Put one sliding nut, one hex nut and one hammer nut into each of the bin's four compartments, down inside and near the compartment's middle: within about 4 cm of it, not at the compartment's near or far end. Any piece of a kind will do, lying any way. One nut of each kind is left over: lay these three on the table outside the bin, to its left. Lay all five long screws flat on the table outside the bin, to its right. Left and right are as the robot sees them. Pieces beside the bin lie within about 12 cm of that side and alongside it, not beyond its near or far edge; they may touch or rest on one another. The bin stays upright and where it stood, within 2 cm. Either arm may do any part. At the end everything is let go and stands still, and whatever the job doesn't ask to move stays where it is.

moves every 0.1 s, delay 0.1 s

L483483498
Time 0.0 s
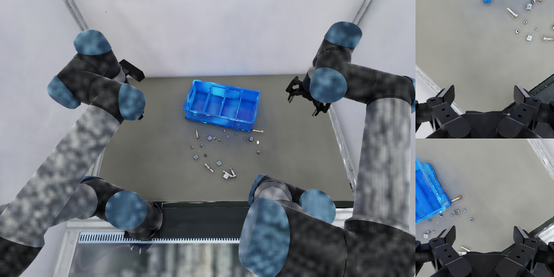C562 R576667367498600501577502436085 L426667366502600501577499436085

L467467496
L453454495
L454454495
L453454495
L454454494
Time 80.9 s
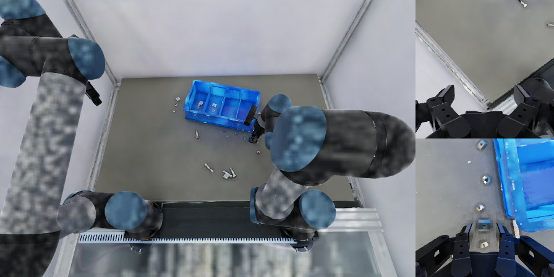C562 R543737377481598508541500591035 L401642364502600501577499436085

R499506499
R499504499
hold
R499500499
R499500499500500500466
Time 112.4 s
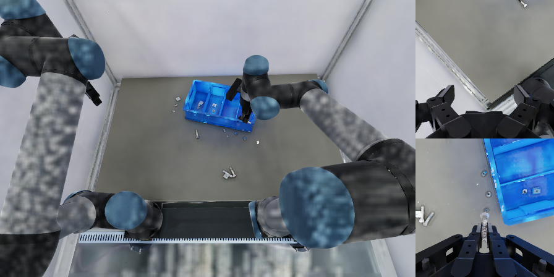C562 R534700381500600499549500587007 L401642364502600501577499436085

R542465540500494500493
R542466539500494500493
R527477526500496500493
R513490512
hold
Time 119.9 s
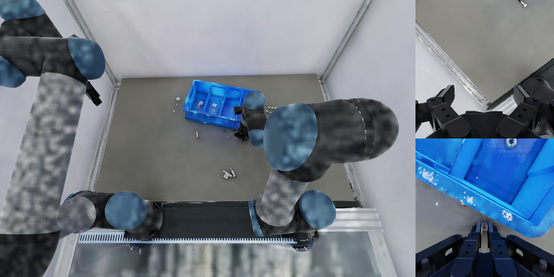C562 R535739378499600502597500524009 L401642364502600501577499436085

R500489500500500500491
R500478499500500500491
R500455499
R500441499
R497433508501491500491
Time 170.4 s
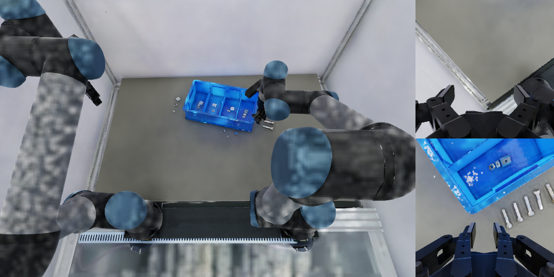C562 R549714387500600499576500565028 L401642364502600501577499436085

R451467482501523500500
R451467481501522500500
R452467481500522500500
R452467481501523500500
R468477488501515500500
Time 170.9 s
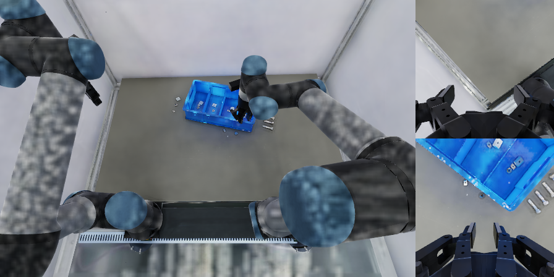C562 R528700379500600499594500534028 L401642364502600501577499436085

R484488494501506500500
R497497499
R497497500
R498497500
R498497500
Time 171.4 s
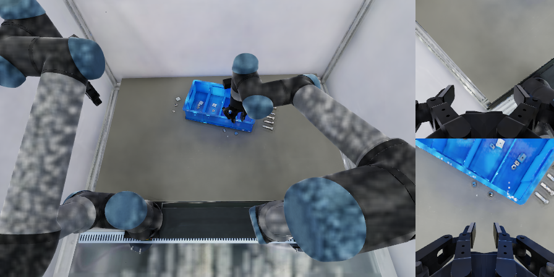C562 R523697376500600499597500525028 L401642364502600501577499436085

R498498499
R499499499
hold
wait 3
R500505501500502500500
R499519504500508500500
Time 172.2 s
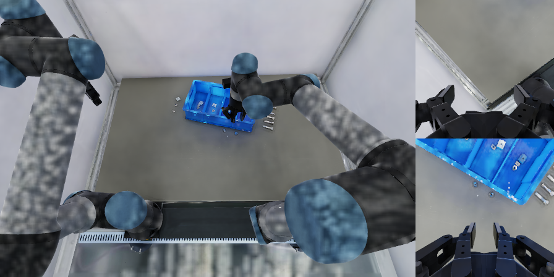C562 R522696376500600500597500525028 L401642364502600501577499436085

R498539507500515500500
R498557507500521500500
R499567503499525500500
R500569498499526500500
R501563494499525500500
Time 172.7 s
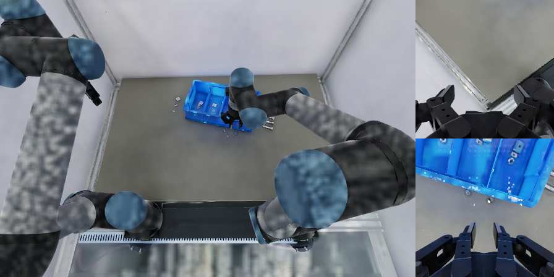C562 R522716379500600500600500498028 L401642364502600501577499436085

R502551492500521500500
R502534493500514500500
R501517495500506500500
R500506498
R500502499
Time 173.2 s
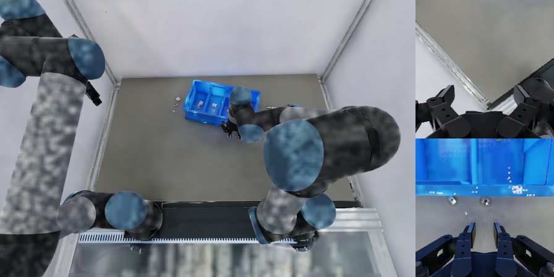C562 R522732377500600501597500475028 L401642364502600501577499436085

R500502499
R500502499
R500502499
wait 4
R502502505
R503504510
R505505515
R505504517
R506504518
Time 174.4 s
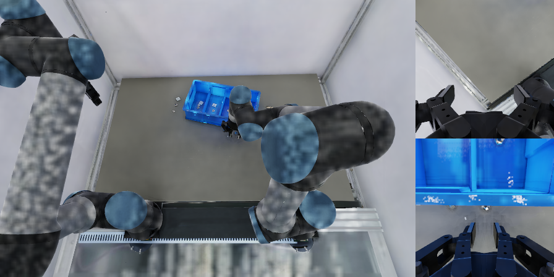C562 R523734379500600500597500475028 L401642364502600501577499436085

R506504518
R505508513
R503512508
R502512503
R502509502
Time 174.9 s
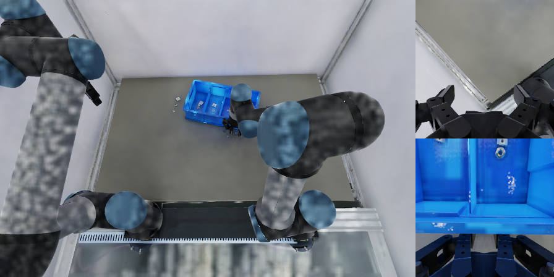C562 R524738384500600500597500475028 L401642364502600501577499436085

R503504502
R503503502
R503501502
R502500501
R502499501499501500472
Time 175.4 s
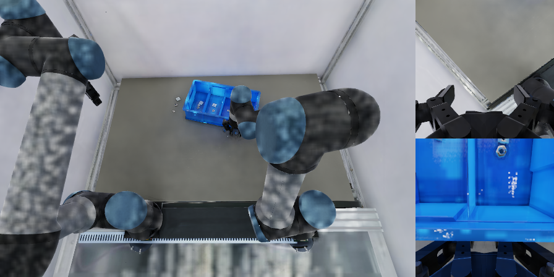C562 R524740384500600500597500475028 L401642364502600501577499436085

R502499501500501500472
R502499502500501500475
R502499502500501500488
R501488501500501500487
R501478501500500500487
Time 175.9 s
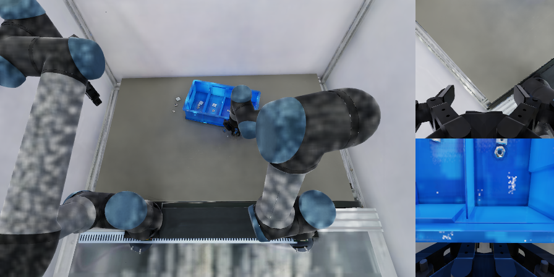C562 R525739384500600500597500474013 L401642364502600501577499436085

R500463501
R500457501
R500452501
R499452501
R499452502501492500490
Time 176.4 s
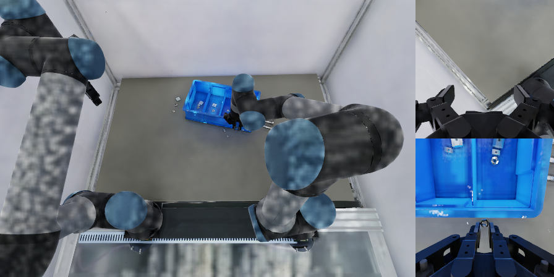C562 R525721384500600499597500475013 L401642364502600501577499436085

R499452502501483500490
R496461516500476500490
R492468529500476500490
R489475539500477500490
R489475537501477500490
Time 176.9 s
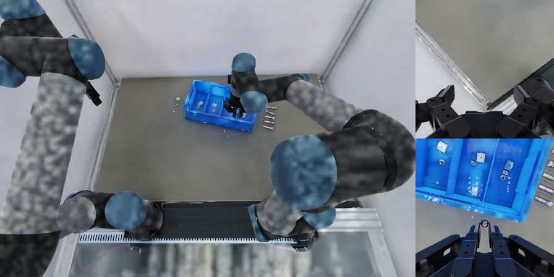C562 R523706391500600499600500501013 L401642364502600501577499436085

R488476537500476500490
R488476537500476500490
R488476538500476500490
R488476537500476500490
R490485523500484500490
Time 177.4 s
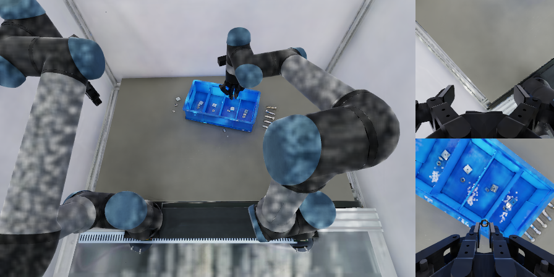C562 R520695408500600500593500536013 L401642364502600501577499436085

R493494509500492500490
R496501499
R497500499
R497500499
R497500499
R498500499
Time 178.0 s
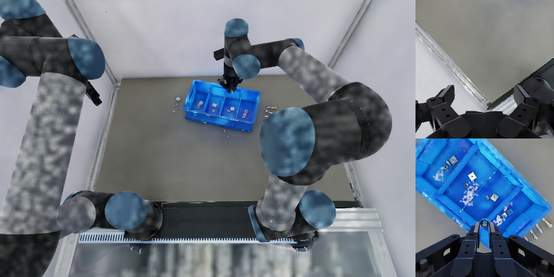C562 R518693412500600500589500545013 L401642364502600501577499436085

hold
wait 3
R500502501500503500490
R499505501500506500490
R499508502500510500490
R500511502500513500490
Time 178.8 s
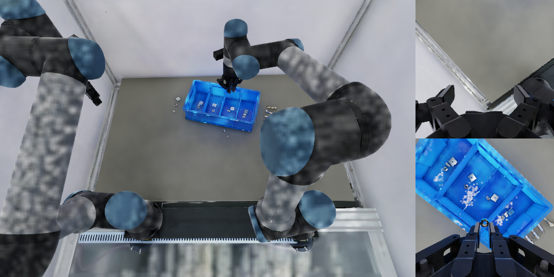C562 R517694412500600500591500541013 L401642364502600501577499436085

R500514502499517500490
R500517502499519500490
R500519503499522500490
R500521503500524500490
R500522503500526500490
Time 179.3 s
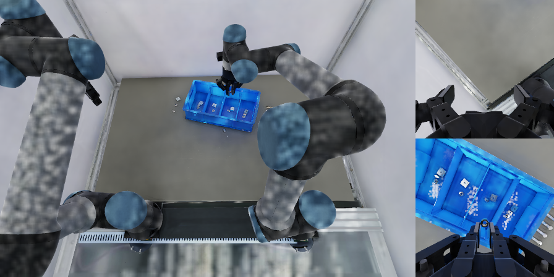C562 R517700414500600500599500512013 L401642364502600501577499436085

R501523503500527500490
R501524503499528500490
R501525502499530500490
R501526502499531500490
R501526502500532500490
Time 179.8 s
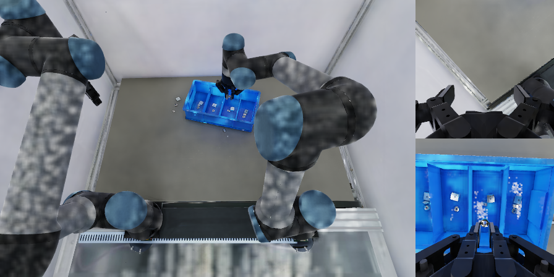C562 R517709415500600500596500473013 L401642364502600501577499436085

R501527501500532500490
R502526500500532500490
R502526500499531500490
R502525500499530500490
R502525500499529500490
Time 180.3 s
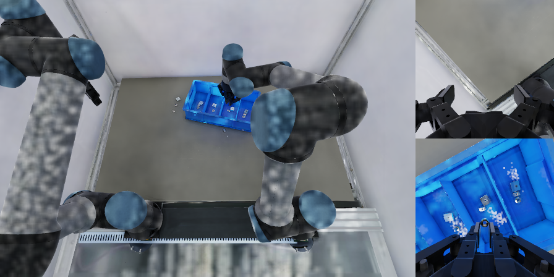C562 R516720415500600500572500431013 L401642364502600501577499436085

R502524499499529500490
R502522499499527500490
R502521498500526500490
R503519498500524500490
R503518498500522500490
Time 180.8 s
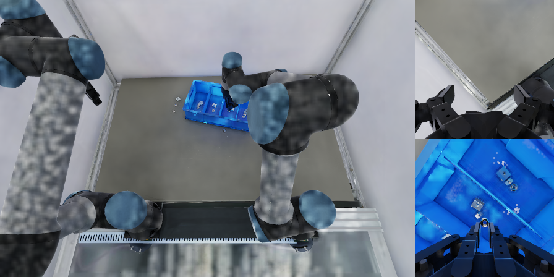C562 R516729415500600501534501406013 L401642364502600501577499436085

R502516499499519500490
R502514499499516500490
R503511499499513500490
R503509499500510500490
R503506499500506500490
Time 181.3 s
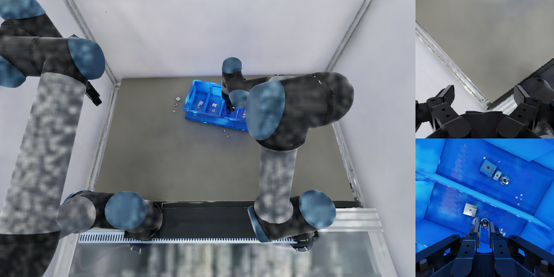C562 R517734414500600500513500401013 L401642364502600501577499436085

R503504500499503500490
R503502500
R502502500
R503502500
R503502500
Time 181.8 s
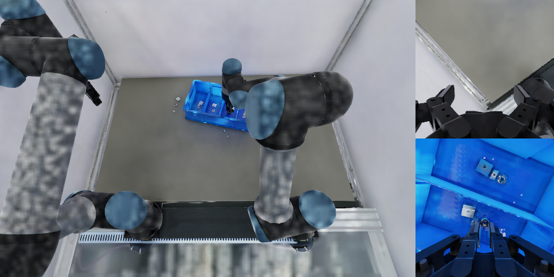C562 R517735414500600500510500401013 L401642364502600501577499436085

R502501501
hold
hold
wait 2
R500500500500500500514
R500500500500500500507
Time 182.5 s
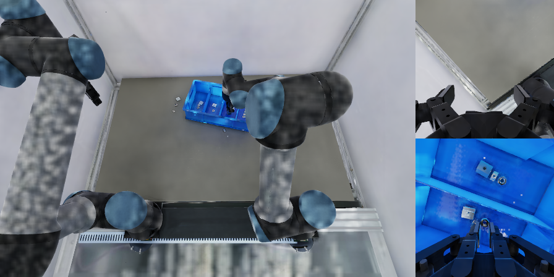C562 R517735414500600499510500400013 L401642364502600501577499436085

R500489500500500500507
R500478500
R500461500501492497506
R500451500502484495506
R498453485502477494505
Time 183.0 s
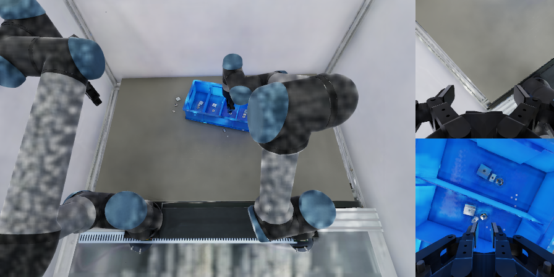C562 R517727414501600499514499401024 L401642364502600501577499436085

R494461468502477494500
R491469455503476494500
R491469454504476494500
R491470454504476495500
R491469454504477495500
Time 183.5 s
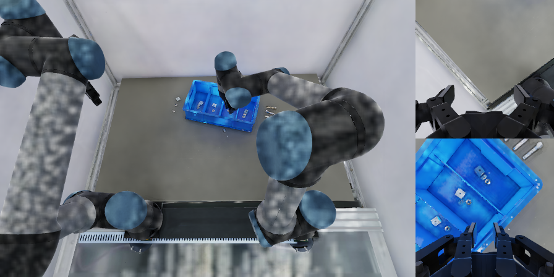C562 R516710398511599506550500414026 L401642364502600501577499436085

R491469453504476495500
R492470453504476495500
R494481469503484497500
R496491485502493498500
R498498497
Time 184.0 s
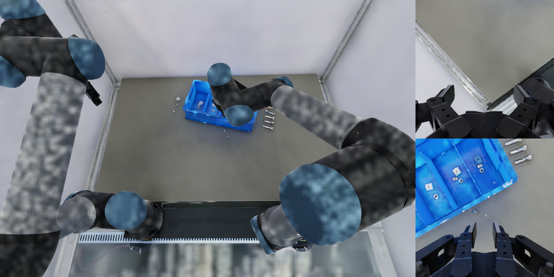C562 R513701382513598514572500430026 L401642364502600501577499436085

R498499497
R498499498
R498499498
R498499499
hold
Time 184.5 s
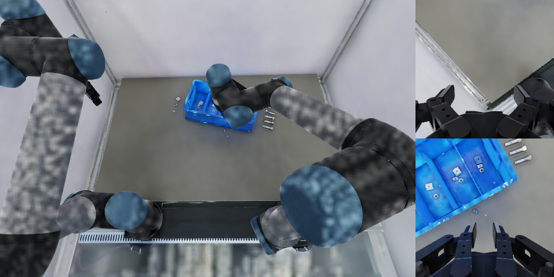C562 R513701382514598514572500430026 L401642364502600501577499436085

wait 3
R500501501500499500500
R499507502500495501500
R498515504501490501500
R498524506501484501500
R499530507502480501500
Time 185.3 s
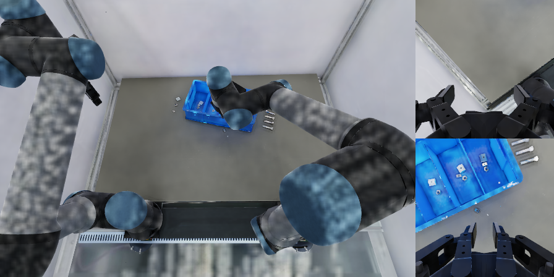C562 R512703383512598516578501437026 L401642364502600501577499436085

R499535507502477501500
R500537506503475501500
R501537504504473500500
R503536502505471500500
R503533500505472499500
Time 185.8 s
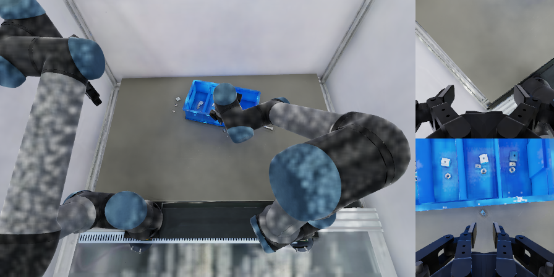C562 R511718385503597524596504471026 L401642364502600501577499436085

R504530498505473498500
R504526496506475497500
R505522495506477497500
R505517495505481498500
R505513496503486498500
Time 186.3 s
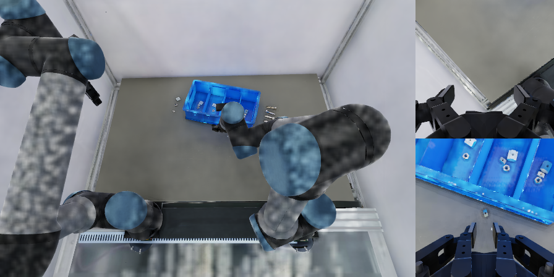C562 R512730383494594534599501515026 L401642364502600501577499436085

R504508498502492499500
R503505500
R502502501
R502502501
R503502501
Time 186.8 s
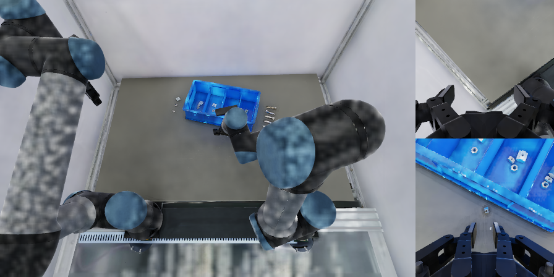C562 R512731382492593535597500522026 L401642364502600501577499436085

R502502501
R502501500
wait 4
R499502504502501500500
R498503508504501501500
R498505511505501501500
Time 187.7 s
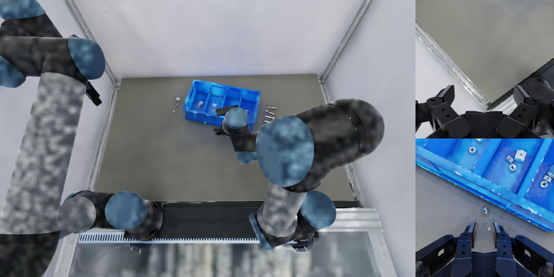C562 R512732383492593536598500521026 L401642364502600501577499436085

R497505510505500501500
R497506510505501501500
R497505511506501501500
R497508509504501501500
R497512507
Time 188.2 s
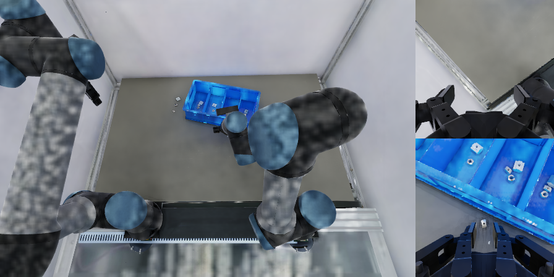C562 R512734388491589544598500520026 L401642364502600501577499436085

R497512504
R498509503
R498505502
R498504502
R498502504
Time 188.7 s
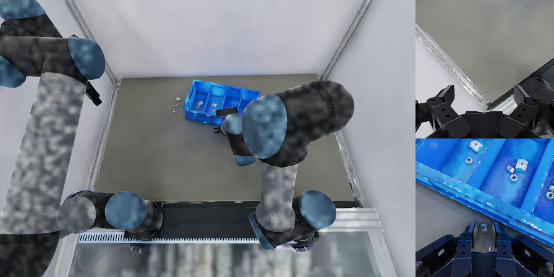C562 R511738390491589544598500519026 L401642364502600501577499436085

R498501505
R498500504
hold
R500500500500500500474
R500500500500500500474
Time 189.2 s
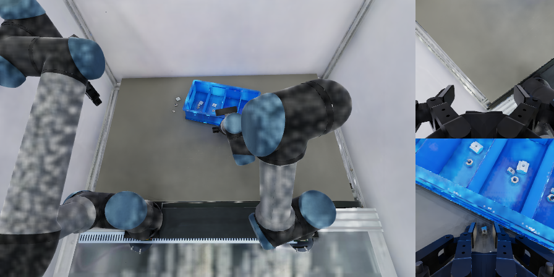C562 R511739391491589544598500520025 L401642364502600501577499436085

R500500500500500500477
R500500500500500500491
R500491494500500500491
R500482487500500500491
R501465475
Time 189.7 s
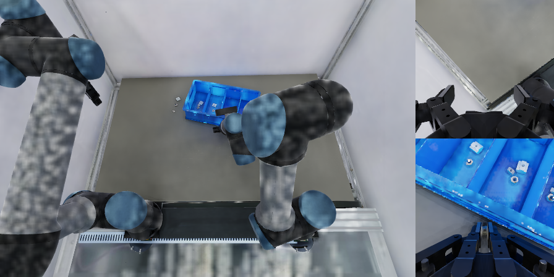C562 R511737390491589544598500519009 L401642364502600501577499436085

R501456466
R496452486496492499491
R490456511492485498491
R486458538489479496491
R486459543489480496491
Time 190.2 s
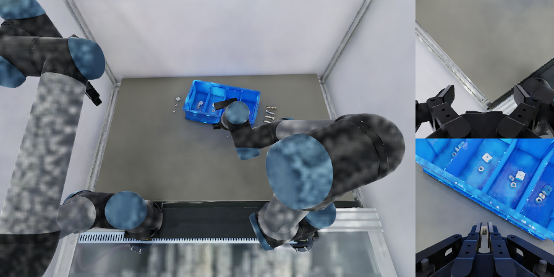C562 R509718388487593535594500533009 L401642364502600501577499436085

R486459547489480495491
R486460546489480494491
R486460547490480493491
R487461547490480493491
R492475531494487496491
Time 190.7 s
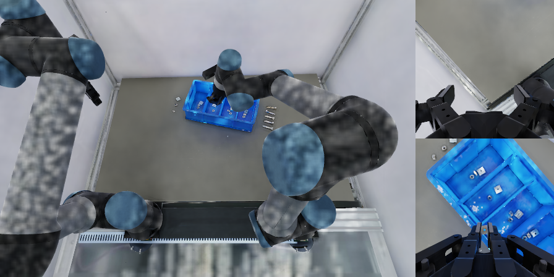C562 R503701406488598517581500558009 L401642364502600501577499436085

R497489514497494498491
hold
hold
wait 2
R499510505499498499491
R497537515497493496491
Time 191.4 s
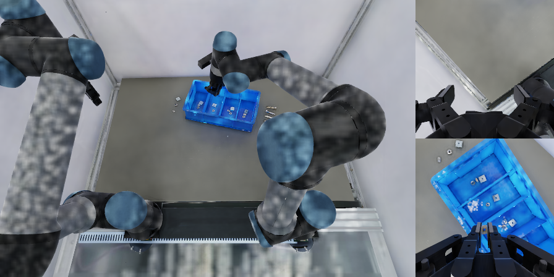C562 R501697412490599512576500565009 L401642364502600501577499436085

R494572526494486493491
R492596529493481491491
R492597524492481492491
R494572514494486494491
R496536505497493497491
